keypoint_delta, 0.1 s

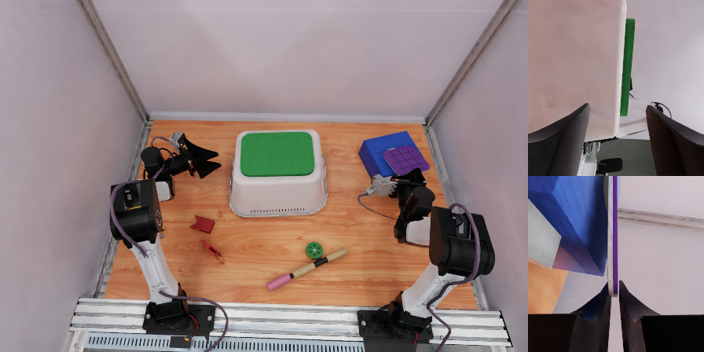R 485 860 519, 18 17 97, -2 -98 18, 6. L -169 814 545, 88 1 47, 0 -100 3, 57. Camera 970, -1 86 51, 100 1 0

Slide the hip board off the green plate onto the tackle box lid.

R503515489504473505504484499 L499490498502493496501502501
